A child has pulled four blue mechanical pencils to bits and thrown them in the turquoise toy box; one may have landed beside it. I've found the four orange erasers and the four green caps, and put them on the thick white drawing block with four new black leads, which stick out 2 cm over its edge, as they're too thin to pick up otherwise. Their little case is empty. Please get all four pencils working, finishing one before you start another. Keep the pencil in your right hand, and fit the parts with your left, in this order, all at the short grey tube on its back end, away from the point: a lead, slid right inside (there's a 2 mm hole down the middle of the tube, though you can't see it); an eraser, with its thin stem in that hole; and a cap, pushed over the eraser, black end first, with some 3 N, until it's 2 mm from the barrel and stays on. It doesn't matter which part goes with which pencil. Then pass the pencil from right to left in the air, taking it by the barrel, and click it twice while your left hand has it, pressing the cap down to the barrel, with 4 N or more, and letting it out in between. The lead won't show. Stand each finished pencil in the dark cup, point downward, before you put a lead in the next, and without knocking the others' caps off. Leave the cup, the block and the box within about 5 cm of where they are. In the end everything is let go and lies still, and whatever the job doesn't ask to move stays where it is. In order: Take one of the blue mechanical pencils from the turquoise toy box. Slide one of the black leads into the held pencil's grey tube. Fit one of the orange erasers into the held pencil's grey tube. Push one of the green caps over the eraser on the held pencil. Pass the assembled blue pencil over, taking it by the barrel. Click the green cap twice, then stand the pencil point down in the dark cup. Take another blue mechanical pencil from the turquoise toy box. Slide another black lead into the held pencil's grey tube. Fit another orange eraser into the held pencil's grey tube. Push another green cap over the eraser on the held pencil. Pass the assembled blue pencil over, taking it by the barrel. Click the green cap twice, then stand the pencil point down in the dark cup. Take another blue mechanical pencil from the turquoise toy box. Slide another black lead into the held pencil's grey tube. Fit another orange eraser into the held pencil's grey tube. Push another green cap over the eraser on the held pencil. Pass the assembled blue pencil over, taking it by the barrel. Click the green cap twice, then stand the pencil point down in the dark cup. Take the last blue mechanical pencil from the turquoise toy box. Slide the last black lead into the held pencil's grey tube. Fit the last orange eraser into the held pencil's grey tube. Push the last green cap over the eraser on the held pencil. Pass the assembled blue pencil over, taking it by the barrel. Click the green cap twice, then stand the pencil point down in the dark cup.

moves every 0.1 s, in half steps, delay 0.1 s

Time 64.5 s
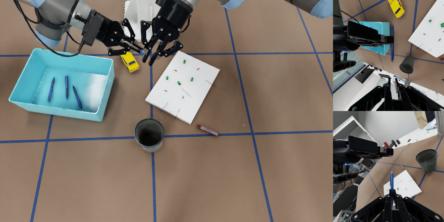C566 R486649373585550484451565443009 L491630347452566442586549484018

L500492500
L500494500
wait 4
L504518500506498499500
L519570501522490494500
L548644502543478487500
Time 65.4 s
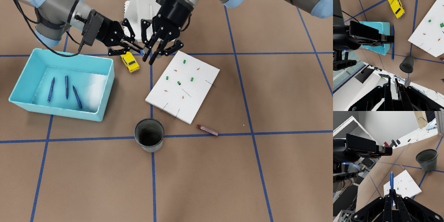C566 R486649373585550484451565443009 L491629347452566442586549485018

L585720511568462477500
L579694509560466479500
L614732522574450473500
L647748537584436470500
L626702533568444474500
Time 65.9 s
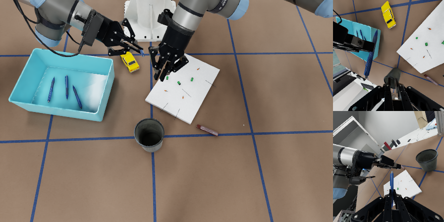C566 R486649373585550484451565443009 L501655348467585458590541512018

L652708546575432470500
L660694557573426467500
L661676562569424467500
L638640554557434471500
L598594541539454480500
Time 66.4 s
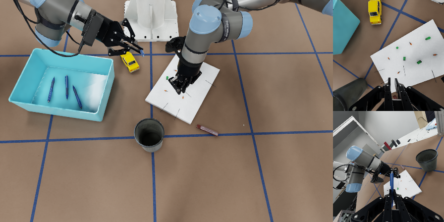C566 R486649373585550484451565443009 L523686355491599487583514554018

L561556525522472487500
L533530513512484493500
L517516506507492496500
L511508503
L507506500
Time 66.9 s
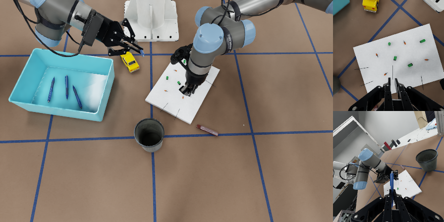C566 R486649373585550484451565443009 L532695359499600500573501568018

L504504500
hold
hold
hold
hold
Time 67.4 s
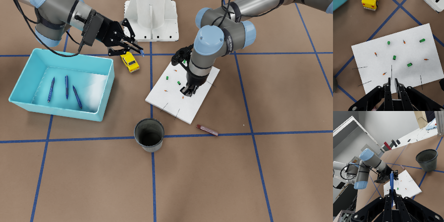C566 R486649373585550484451565443009 L533696359500600501573499569018

hold
L497500499498500501494
L497502499498500501494
L497504499498500501494
L498506501
L499510503
L499510503
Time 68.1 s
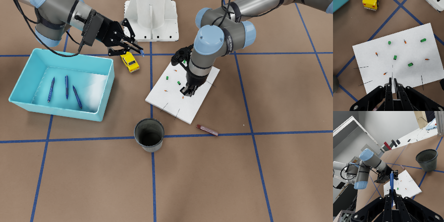C566 R486649373585550484451565443009 L533696358499600500573501569012

L499510503
L501510502502498499500
L499510503
L499510503
L497510502
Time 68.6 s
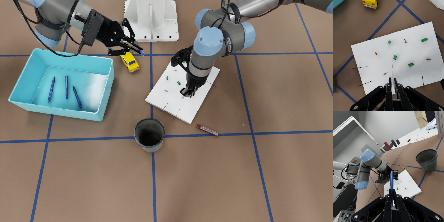C566 R486649373585550484451565443009 L533697358500600500572500569012

L498510504
L498510504
L499510503
L499510503
L499510503
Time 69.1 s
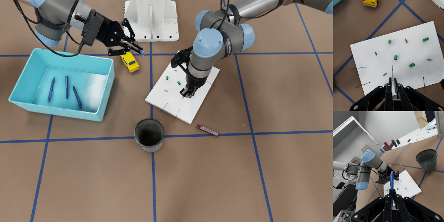C566 R486649373585550484451565443009 L533698358500600500572500569012

L499510503
L499510503
L499510503
L499508503
L497506502
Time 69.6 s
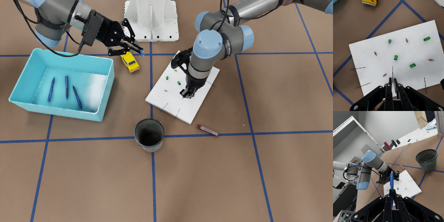C566 R486649373585550484451565443009 L533700358500600500572500569012

L497504502
L497502502
hold
hold
hold
hold
L501502502
L501504502
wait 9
L500500500
hold
hold
hold
hold
hold
hold
hold
hold
L501500502500500500488
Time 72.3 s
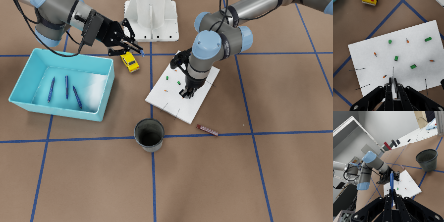C566 R486649373585550484451565443009 L533700359500600500572500569012

L501500502499500498488
L501500502500500500488
hold
L502498499
hold
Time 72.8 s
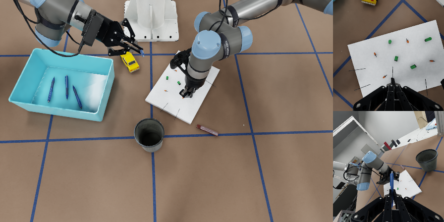C566 R486649373585550484451565443009 L533700359500600500572500569000

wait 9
L503484505
L508468509
L508468509
L507476508
L505486504
L504492502
L503496501
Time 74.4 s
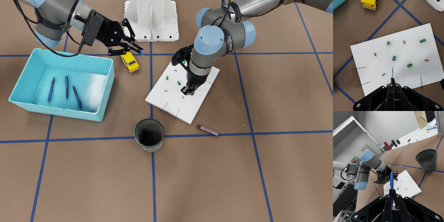C566 R486649373585550484451565443009 L534697360500600500572500569000

hold
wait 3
L494468497492506502500
L486434492484512505500
L473406486473522509500
L463388480465530511500
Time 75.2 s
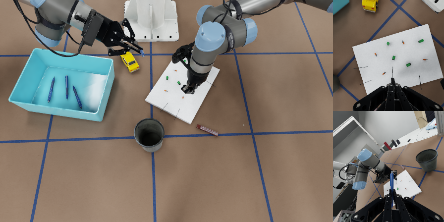C566 R486649373585550484451565443009 L533693359499600498574502568000

L451378475459534512500
L442374471455538514500
L432368470453538515500
L425366467453540515500
L418364467453540515500
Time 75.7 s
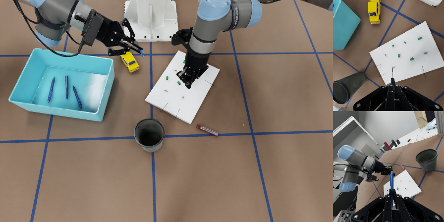C566 R486649373585550484451565443009 L526675355490597478583520551000

L414364467453540515500
L407364468452540516500
L403366468452540516500
L402370471452540516500
L402374474452540516500
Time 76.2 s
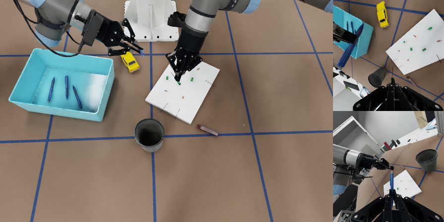C566 R486649373585550484451565443009 L514655350476588459589537526000

L402380478452540516500
L405386484452540516500
L402392490456536516500
L400396495460534514500
L423422499471524510500
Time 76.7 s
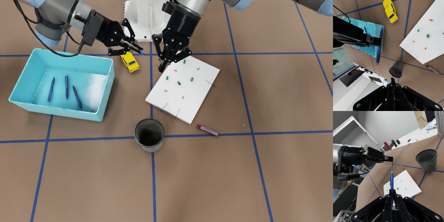C566 R486649373585550484451565443009 L499637347459573445588547497000

L447448501481516507500
L469472502489508504500
L483486503495504503500
L489494502
L494498501
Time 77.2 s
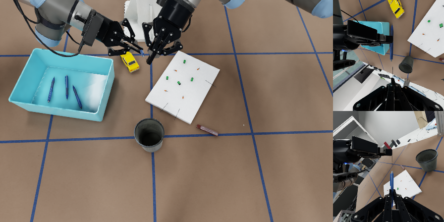C566 R486649373585550484451565443009 L492629347452566442586549485000

L496500500
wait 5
L501500502
L500500504
L499502505
L498502508
L498502508
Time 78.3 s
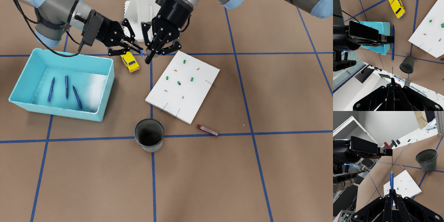C566 R486649373585550484451565443009 L491629347452565442585550485000

L498502508
L498502508
L498502508
L497502506
L499502505
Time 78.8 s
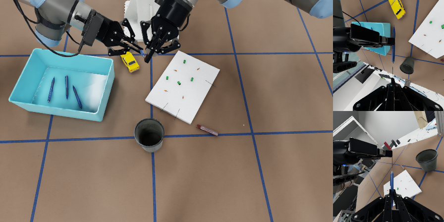C566 R486649373585550484451565443009 L490630348452565442585550485000

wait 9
L499502503
L499502503
L499504505
L499504505
L499504505
L499504505
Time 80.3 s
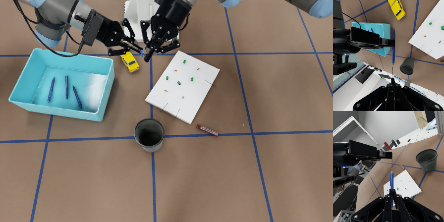C566 R486649373585550484451565443009 L490630349452566442586549485000

L499504505
L499504505
L497504506
L497504506
L497504506
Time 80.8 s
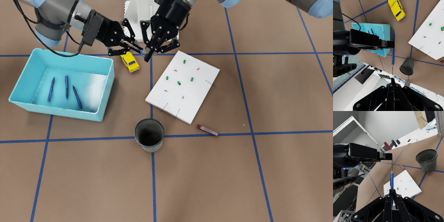C566 R486649373585550484451565443009 L490631350452566442586549485000

L497504506
L499502505
L499502505
hold
hold
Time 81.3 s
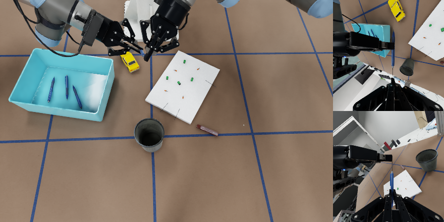C566 R486649373585550484451565443009 L490632351452566442586549485000

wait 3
L496506509
L492522530
L491530540
L493528536
L494520526
L497512515
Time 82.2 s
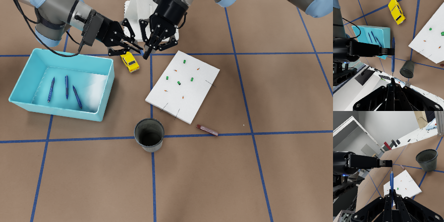C566 R486649373585550484451565443009 L489634355452565442585550484000

L498506508
hold
hold
hold
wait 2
L501500497499500498520
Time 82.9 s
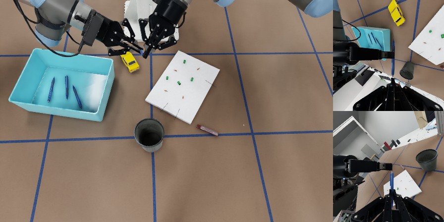C566 R486649373585550484451565443009 L489636357452565442585550484000

L502500499499500498520
L502500499499500498520
L500498500500500500519
L521466516
L540436530
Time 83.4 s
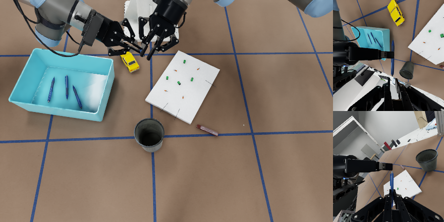C566 R486649373585550484451565443009 L489635357452566442586549484021

L561406545
L575388554
L563410544
L544438532
L527466519
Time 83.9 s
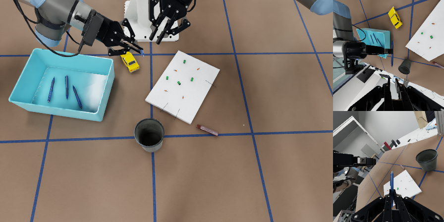C566 R486649373585550484451565443009 L497623362452565442586549484020

L513484511
L507494505
hold
hold
hold
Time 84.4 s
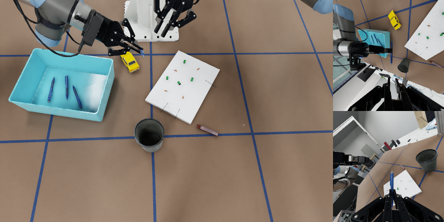C566 R486649373585550484451565443009 L500619364452565442586549484020

L496504498
L496502498
L496502498
hold
hold
hold
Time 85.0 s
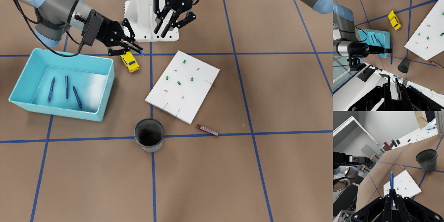C566 R486649373585550484451565443009 L499620364452566442586549484020

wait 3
L502502499499502498500
L500510500499504494500
L497522499497510488500
L495538499495516480500
L491554496494522473500
L490568494493530465500
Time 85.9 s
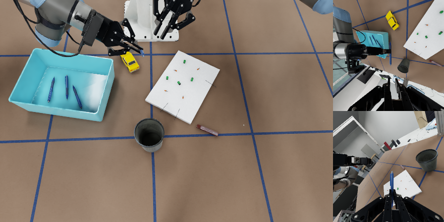C566 R486649373585550484451565443009 L499622364452567443587545481020

L488584495492536458500
L487596494492542451500
L490608494492548447500
L490616494492554442500
L493624495493560440500
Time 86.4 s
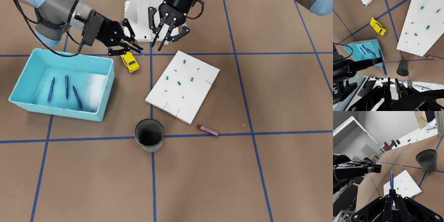C566 R486649373585550484451565443009 L497634363458575449589524462020

L495628496494566439500
L500632496496570438500
L502634496499574438500
L506634499502578439500
L510632501504580440500
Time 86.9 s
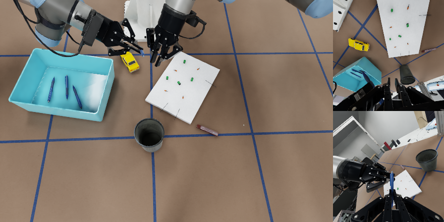C566 R486649373585550484451565443009 L496653362468585459574496433020

L513628502508580442500
L516624504510580446500
L519618505513580451500
L520610507515578454500
L523604508518576459500
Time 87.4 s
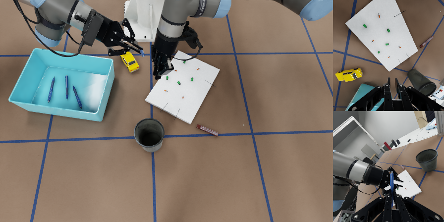C566 R486649373585550484451565443009 L498673363480594474536482409020

L524594509520574463500
L524586509520570467500
L522578510521566472500
L522568510521560476500
L519560510518554480500
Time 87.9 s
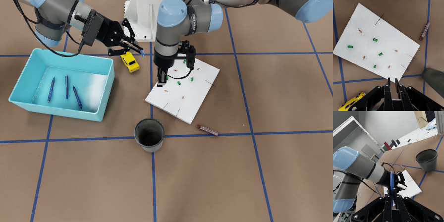C566 R486649373585550484451565443009 L502687364492599488496488401020

L518550508518546483500
L516542507515538487500
L513532506513530490500
L510522506509522492500
L505514504507514496500
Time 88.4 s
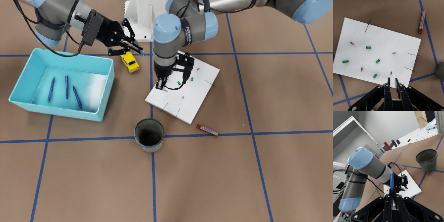C566 R486649373585550484451565443009 L504694365499600498473498404020

L504508502503508498500
L501504502
hold
hold
hold
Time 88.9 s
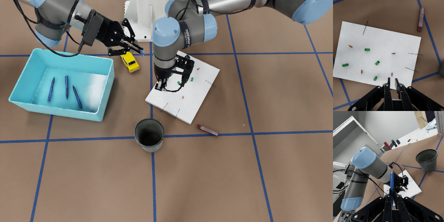C566 R486649373585550484451565443009 L505695365500600500468500405020

L500502500
L502504499
L502506499
L503506501
L503508501
L504508500
L505510501
L505510501
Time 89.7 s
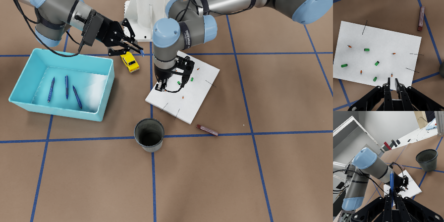C566 R486649373585550484451565443009 L505696365500600500468500405020

L505510501
L505510501
L504510502
L504510502
L504510502
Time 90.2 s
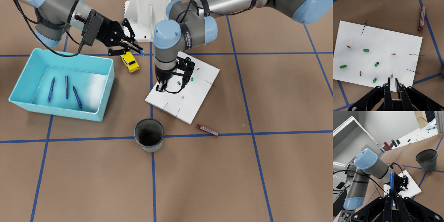C566 R486649373585550484451565443009 L506697365500600500468500405020

L501510502
L501510502
L501512502
L501512502
L501510502
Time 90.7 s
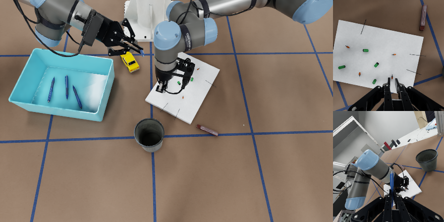C566 R486649373585550484451565443009 L506698365500600500468500405020

L501510502
L501510502
L501510502
L501508502
L501506502
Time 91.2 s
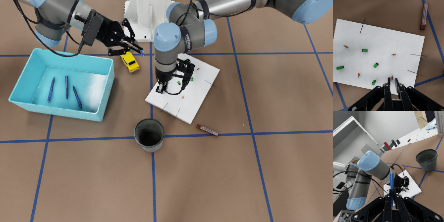C566 R486649373585550484451565443009 L506699365500600500468500405020

L501504502
L499504503
L499502503
L501502502
hold
L501500502500502500480
L500500500500502500480
L500500500500502500480
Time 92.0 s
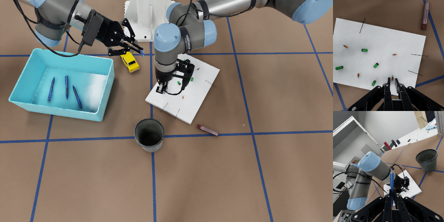C566 R486649373585550484451565443009 L506700365500600500468500405020

hold
L500498500500500500495
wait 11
L498474497500490504497
L497448495502482511497
L495432491501468518497
